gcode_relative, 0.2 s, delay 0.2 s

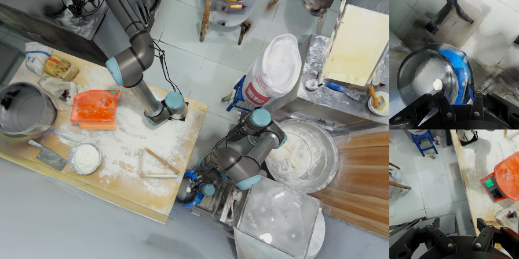R -326 -801 439, 0 0 -100, 92 -39 0, 88. L 524 -4 -201, 6 -19 -98, -53 83 -19, 57. Camera 350 -71 1379, -16 -3 -99, -20 98 0

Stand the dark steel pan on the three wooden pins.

T1 G91 G1 X0.0 Y0.0 Z0.0 A0.0 B0.0 C0.0 S87.6
T2 G91 G1 X0.5 Y-1.9 Z-11.3 A0.3 B-0.3 C0.0 S42.7
